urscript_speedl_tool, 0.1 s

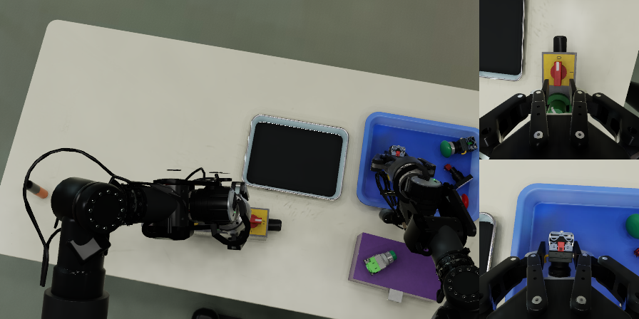R 358 1324 348, 5 85 52, 99 1 -11, 40. L 12 1252 193, 22 97 5, -7 7 -100, 33. Camera 1374, 0 97 25, 100 0 0

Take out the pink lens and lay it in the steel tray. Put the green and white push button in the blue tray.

speedl(in_tool([-0.026, -0.006, 0.015, 0.01, -0.04, -0.01]), a=5) # right
rq_move(100) # right
speedl(in_tool([-0.221, -0.023, -0.088, -0.05, 0.35, 0.07]), a=5) # left
rq_move(115) # left
